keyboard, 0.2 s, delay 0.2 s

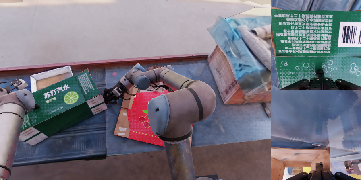R -194 947 425, -74 40 -54, 59 0 -81, 0. L -497 802 349, 30 94 17, -50 0 87, 1. Camera 995, 0 87 48, 100 0 0

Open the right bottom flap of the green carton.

R> d4 r2 w3 x1 L> a3 r5 s2 z15
